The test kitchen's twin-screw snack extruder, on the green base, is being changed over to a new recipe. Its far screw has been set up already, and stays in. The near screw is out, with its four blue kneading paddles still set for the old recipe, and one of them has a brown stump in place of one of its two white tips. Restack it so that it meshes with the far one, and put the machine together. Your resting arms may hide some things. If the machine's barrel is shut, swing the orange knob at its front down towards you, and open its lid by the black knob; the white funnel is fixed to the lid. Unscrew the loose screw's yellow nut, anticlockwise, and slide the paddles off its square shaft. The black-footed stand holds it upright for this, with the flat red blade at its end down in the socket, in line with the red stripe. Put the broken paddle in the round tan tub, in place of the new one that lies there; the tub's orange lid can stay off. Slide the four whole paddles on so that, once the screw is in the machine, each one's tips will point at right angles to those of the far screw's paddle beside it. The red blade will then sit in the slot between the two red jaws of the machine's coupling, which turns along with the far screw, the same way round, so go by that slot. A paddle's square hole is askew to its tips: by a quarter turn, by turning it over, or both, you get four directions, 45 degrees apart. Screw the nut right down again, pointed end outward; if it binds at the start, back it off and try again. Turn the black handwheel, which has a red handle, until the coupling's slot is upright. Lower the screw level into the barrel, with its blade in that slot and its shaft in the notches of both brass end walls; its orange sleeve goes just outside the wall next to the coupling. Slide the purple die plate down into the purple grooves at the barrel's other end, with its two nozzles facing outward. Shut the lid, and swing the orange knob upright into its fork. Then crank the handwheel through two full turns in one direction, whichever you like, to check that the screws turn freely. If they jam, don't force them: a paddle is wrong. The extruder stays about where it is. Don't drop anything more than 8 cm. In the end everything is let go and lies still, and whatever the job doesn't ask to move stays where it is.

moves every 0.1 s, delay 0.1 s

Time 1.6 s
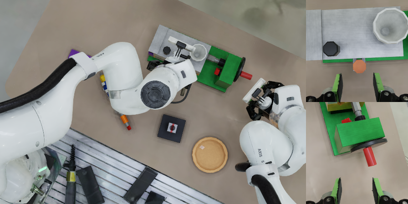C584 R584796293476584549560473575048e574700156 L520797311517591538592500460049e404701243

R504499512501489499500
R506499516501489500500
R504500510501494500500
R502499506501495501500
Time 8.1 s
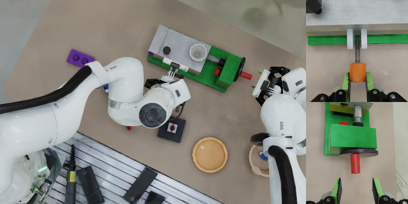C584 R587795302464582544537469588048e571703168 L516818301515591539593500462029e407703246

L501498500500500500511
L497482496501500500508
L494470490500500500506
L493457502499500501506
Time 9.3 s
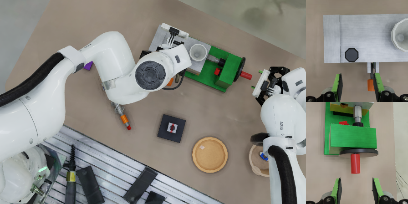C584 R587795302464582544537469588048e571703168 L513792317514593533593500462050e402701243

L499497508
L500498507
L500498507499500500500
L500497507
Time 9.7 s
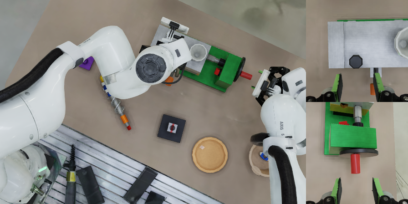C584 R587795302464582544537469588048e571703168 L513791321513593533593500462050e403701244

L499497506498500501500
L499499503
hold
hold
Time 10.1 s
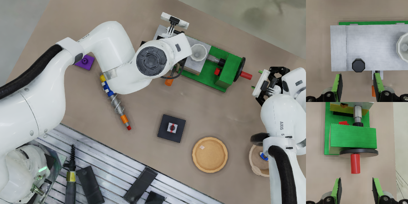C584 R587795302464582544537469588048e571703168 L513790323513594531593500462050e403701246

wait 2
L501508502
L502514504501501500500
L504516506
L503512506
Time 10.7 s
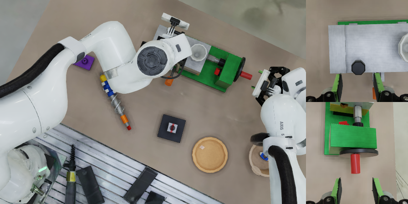C584 R587795302464582544537469588048e571703168 L513794323513594531592501461050e404702247

L501507504
L501506504
L502507503
L502508504
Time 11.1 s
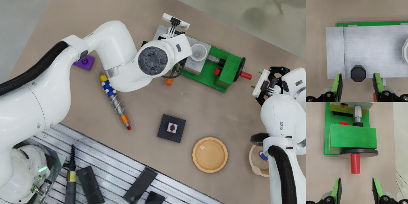C584 R587795302464582544537469588048e571703168 L514797325513594532592501461050e405703249

L502507504
L501505503
L501502502500500499460
L501500501500500499460
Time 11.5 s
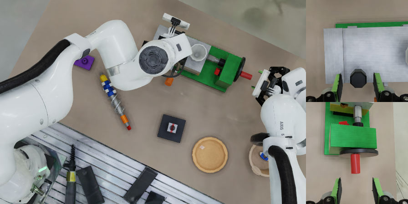C584 R587795302464582544537469588048e571703168 L514800326513594532592500461048e406703250

L500500500500500500460
L500500500500500500463
L500500500500500500473
L500500500500500500475
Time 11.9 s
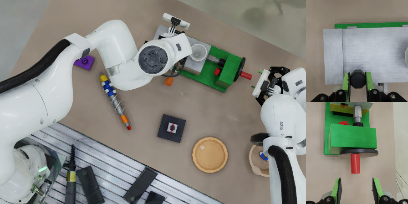C584 R587795302464582544537469588048e571703168 L514800326513594531592500461025e406703251

L500500500500500500475
L501496503500500500475
L503491507
L506484515
L509477522499500500490
L511477527
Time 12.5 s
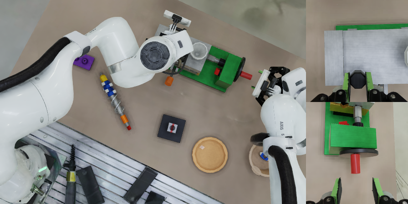C584 R587795302464582544537469588048e571703168 L515797328512595530592500461025e407704252

L512480528499500500490
L512485529
L512488531499500500490
L513492532
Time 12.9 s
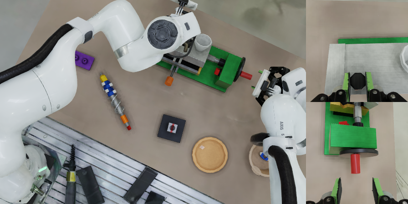C584 R587795302464582544537469588048e571703168 L519790337512595528592500462025e411707258

L513495532499500501490
L513500532
L512503531
L512507530499500500490
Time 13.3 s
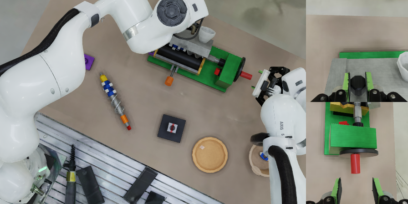C584 R587795302464582544537469588048e571703168 L524789348511596526592500461025e416713266

L511510528
L510514527497500501490
L509516524497500502490
L505513516
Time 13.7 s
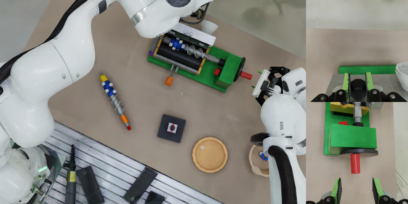C584 R587795302464582544537469588048e571703168 L528792358511596524592499461025e422721273

L503512512
L502512509499500501490
L502513509498500502490
L502513509
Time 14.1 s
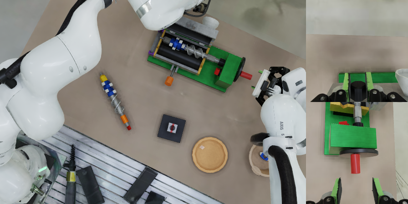C584 R587795302464582544537469588048e571703168 L530795363510597522592499461025e426728277

L501510506
L500509504
L500509503498500501490
L500510504
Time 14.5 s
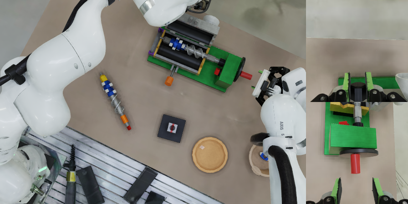C584 R587795302464582544537469588048e571703168 L531798365509597521592500461025e429732280

L500510504
L499507502
L498505500
L498504499
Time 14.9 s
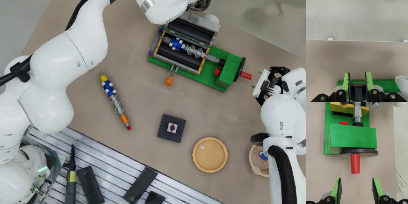C584 R587795302464582544537469588048e571703169 L532800367509597520592499461025e430734281

L498504499
L498504499
L498504499
L498504499
L498504499
L498504499
L498504499
L498504499
L498504499
L498504499
R494510504 L499502499
R489519509 L500500499
R487525513 L500500499499500502525
R490522514500500499500 L500500499499500501525
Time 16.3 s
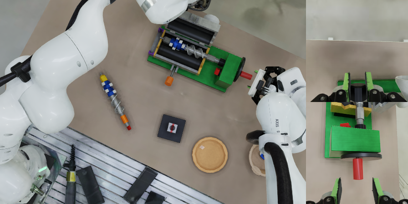C584 R584800303464582544537469588048e570704171 L532800367509598520592500461025e430735281

R492515511 L500500499499500501525
R494513510 L500499501500500500517
R497509507500500500460 L498493503500500500508
R500503504500500500460 L497488503
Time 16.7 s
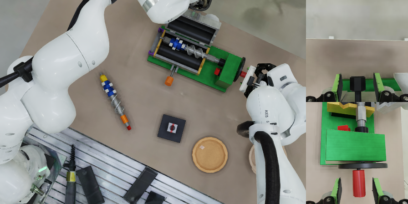C584 R580807307464583544537469588047e567706177 L532799367508598519592500461050e431736281

R501499501500500500460 L496486503
R501499500500500500465 L497492501
R500500500500500500475 L498495501
R500500500500500500481 L498494501
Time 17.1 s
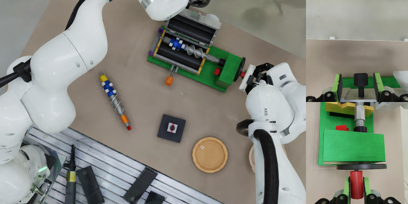C584 R581807307465583544537469588020e567707178 L531795368508598519592500461050e431736281

R500500500500500500481 L498492501
R500500500500500500481 L497492501
L498493501
L498493501
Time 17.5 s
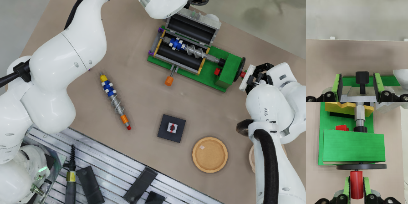C584 R581807307465583544537469588020e567707178 L530793368508598519592500461050e431736281

L498496501
L499499500
hold
hold
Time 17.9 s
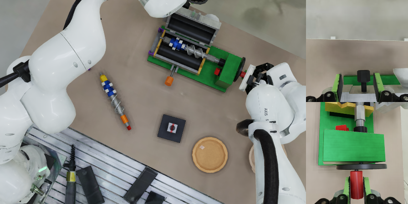C584 R581807307465583544537469588020e567707177 L530791368508598519592500461050e431736281

hold
R499502498
R498503496
R497507493
R496509492
R496510493
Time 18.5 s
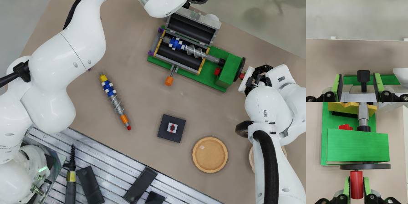C584 R580808306464583544537470588020e567706177 L530791368508598519592500461050e431736281

R497510495
R498507497
R499506498
R499507498
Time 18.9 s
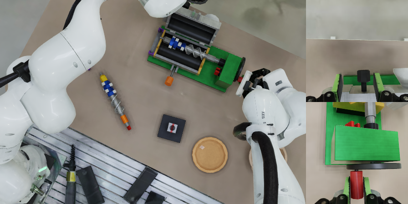C584 R579811304465583544537469588020e567706177 L530791368508598519592500461050e431736281

R498509498
R499507498
R499506499
R499507499
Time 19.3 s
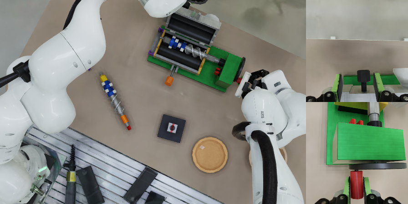C584 R579814304465583544537469588020e566707177 L530791368508598519592500461050e431736281

R499507499
R499504499
hold
hold
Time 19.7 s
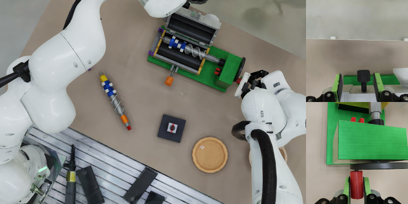C584 R579815303465583544537469588020e566707178 L530791368508598519592500461050e431736281

hold
R499501499500500500526
R499501499500500500526
R499501499500500500526
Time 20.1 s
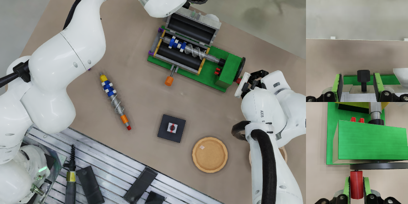C584 R579815303465583544537469588024e566707178 L530791368508598519592500461050e431736281

R501498502500500500517
R507486495500500500507
R512475488
R514477474496502500487
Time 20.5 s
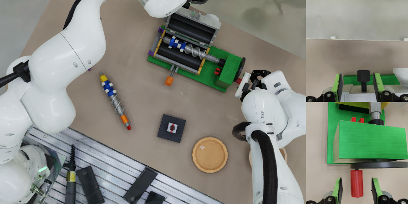C584 R580813302465583544537469588046e567706176 L530791368508598519592500461050e431736281

R512488466492504499487
R509500473493504497487
R508501475493505496500
R509502470491507497500
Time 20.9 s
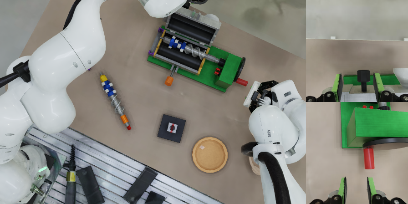C584 R585808291468587539541476588032e572702165 L530791368508598519592500461050e431736281

R512503462489507496500
R511500464491507496500
R512502464491507496500
R511504465490507496500
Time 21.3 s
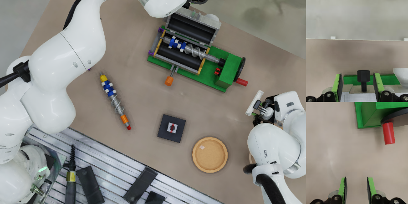C584 R589809277476592529549486586032e575700155 L530791368508598519592500461050e431736281

R511503465490508495500
R511501465491508494500
R510502464492507495500
R511502464492508495500
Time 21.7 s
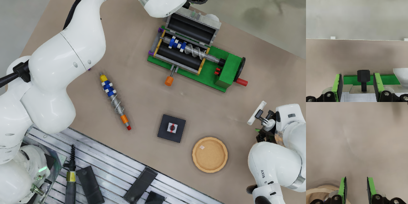C584 R593810263484597519558494581032e577699146 L530791368508598519592500461050e431736281

R513502466491508494500
R510502469492507494500
R506501480495504497500
R506501484497504497500
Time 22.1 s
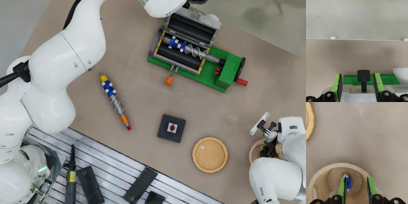C584 R598811250492599509565498576032e578699138 L530791368508598519592500461050e431736281

R506501484496504497500
R505501483496504496500
R504500487497503498500
R504500490498502498500
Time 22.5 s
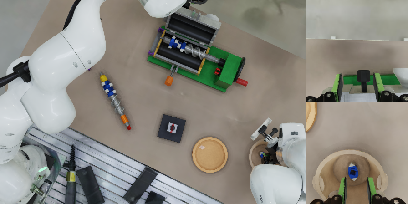C584 R600811243496600504569500572032e577699135 L530791368508598519592500461050e431736281

R503500492498502498500
R502500492499502498500
R502500492498502498500
R504501492
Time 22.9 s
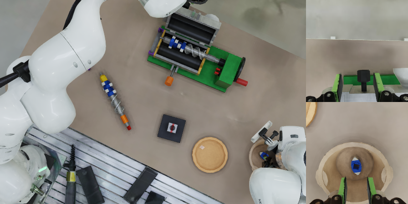C584 R601811240498600502571500570032e577699133 L530791368508598519592500461050e431736281

R503500494498501499500
R501500496499524499500
R501499498500548499500
R500500500500554499500
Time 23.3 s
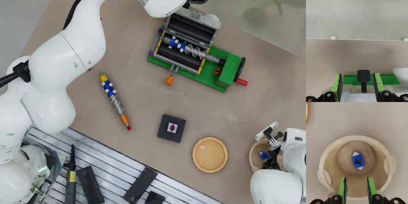C584 R602812238499600500587500549032e576699132 L530791368508598519592500461050e431736281

R499501501500553500500
R499501501500554500500
R499500501499554500500
R499500501499530499500
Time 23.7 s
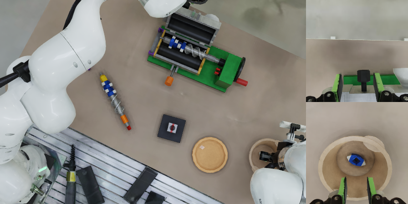C584 R602811237499600500595501470032e573699132 L530791368508598519592500461050e431736281

R500501501500507499500
hold
R502501501
hold
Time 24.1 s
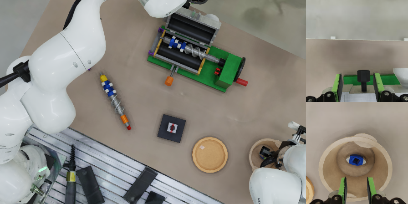C584 R601811238500600500589500455032e571699133 L530791368508598519592500461050e431736281

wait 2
R500500503500499500500
R500500506500498500500
R500500505499479500500
R500500502499461500500
